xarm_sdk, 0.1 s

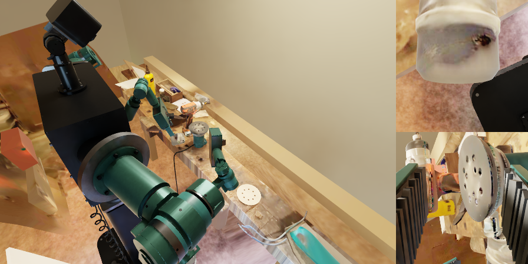R 432 0 207, 48 81 -33, -17 -28 -94, 33. L 318 215 163, 31 -15 -94, -41 -91 1, 80. Camera -57 -586 894, 43 62 -65, 82 -57 0
right.set_servo_cartesian([431.9, -0.1, 207.0, -109.3, 0.0, -30.8])
right.set_gripper_position(354)
left.set_servo_cartesian([317.9, 214.5, 162.9, 179.3, -20.4, -24.1])
left.set_gripper_position(850)

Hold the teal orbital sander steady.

right.set_servo_cartesian([425.7, 17.1, 199.3, -109.4, -0.1, -30.8])
right.set_gripper_position(346)
left.set_servo_cartesian([310.6, 217.6, 145.7, 179.7, -19.7, -24.8])
